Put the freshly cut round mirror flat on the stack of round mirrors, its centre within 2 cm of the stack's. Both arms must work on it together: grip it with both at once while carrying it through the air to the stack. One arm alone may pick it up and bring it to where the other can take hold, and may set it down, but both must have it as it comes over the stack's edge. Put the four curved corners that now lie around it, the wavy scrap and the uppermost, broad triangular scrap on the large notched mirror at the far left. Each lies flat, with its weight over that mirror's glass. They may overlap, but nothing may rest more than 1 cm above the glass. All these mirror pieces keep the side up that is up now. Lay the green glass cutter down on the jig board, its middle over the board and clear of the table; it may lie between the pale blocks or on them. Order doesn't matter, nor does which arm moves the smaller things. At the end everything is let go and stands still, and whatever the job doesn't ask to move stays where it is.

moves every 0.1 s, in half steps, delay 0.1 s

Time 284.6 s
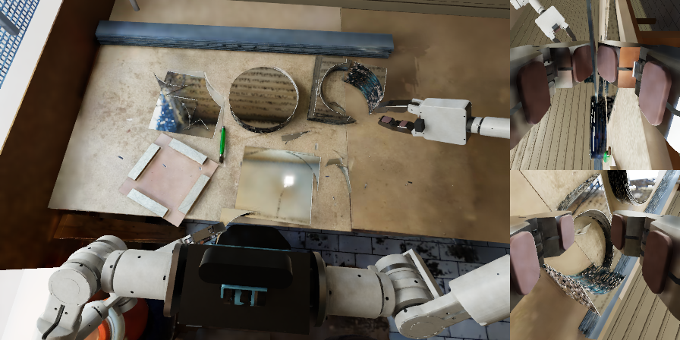C573 R625726375440564548452423543051e666627249 L475765270589499545500600503015e352715161

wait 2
L493476511504504495500e482512516
L479412539517512485500e441536557
L464346557530520477500e406552602
L456314550535526474500e393544629
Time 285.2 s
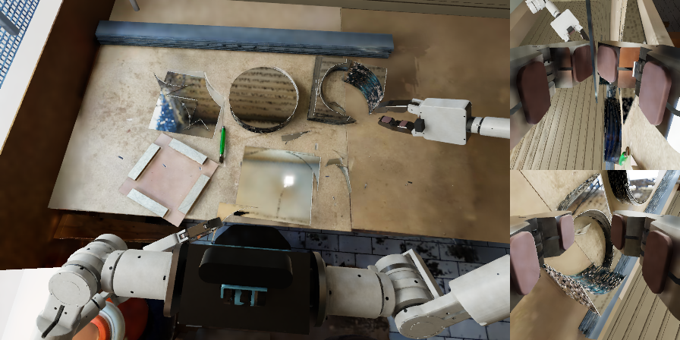C573 R625726375440564548452423543051e666627249 L471752276591488539509599511015e345719168

L458328531531526478500e407524625
L472388512520518487500e441508583
L489458502510508496500e479502534
L499494498
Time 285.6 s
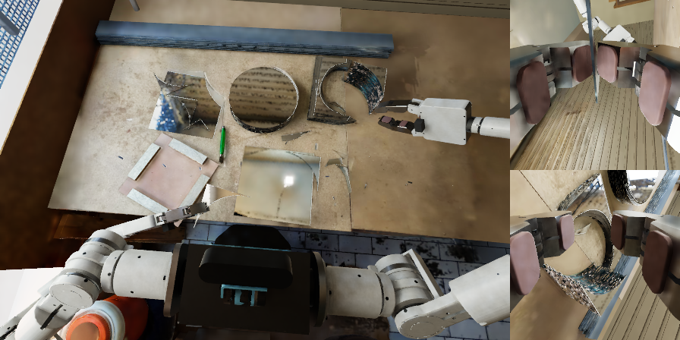C573 R625726375440564548452423543051e666627249 L464721282593469522525593527015e328724188

hold
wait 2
L501502509e501506502
L503506536498496501500e499514514
L505510570496492505500e496524528
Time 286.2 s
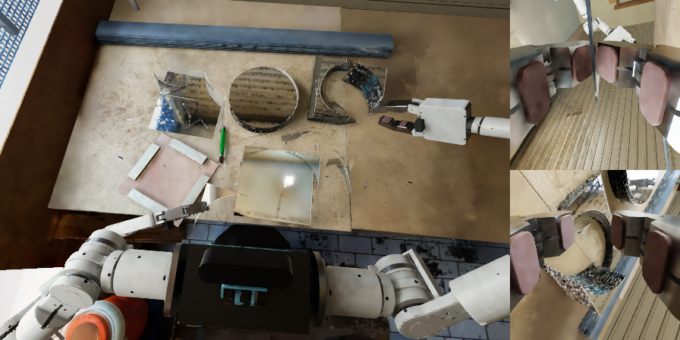C573 R625726375440564548452423543051e666627249 L464721284593469522525593527015e328726191

L505510600495490508500e495534545
L504506629495486508500e494542562
L500498653494482506500e492544575
L491486670493480507500e492542587
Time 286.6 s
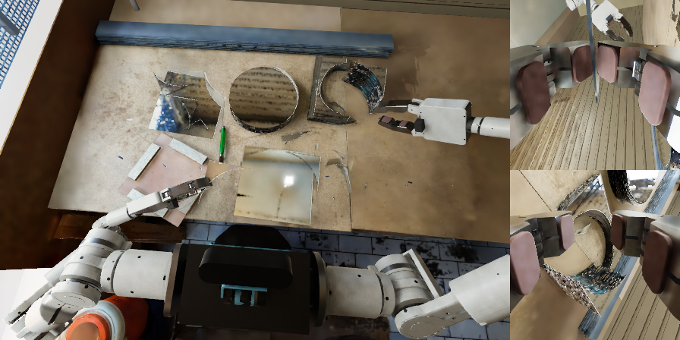C573 R625726375440564548452423543051e666627249 L464724309591476533517596523015e327733201

L484472681491478508500e491536597
L475456689491476505500e492526606
L463440689491474501500e491516608
L454424681492472498500e492504606
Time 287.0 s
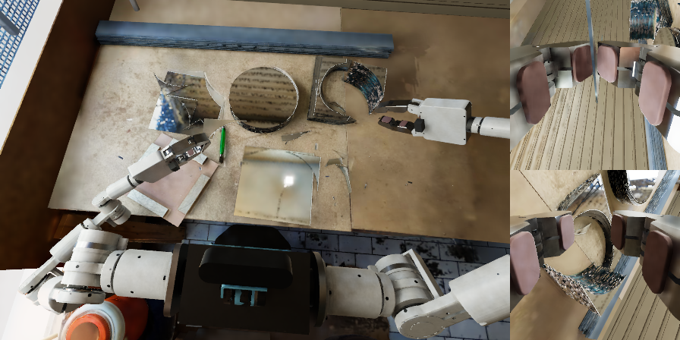C573 R625726375440564548452423543051e666627249 L460718349585483550510598517015e325739221

L444414670492470498500e493494600
L437406654492470495500e493484596
L430400634494472494500e494478586
L432404612493476493500e494472574
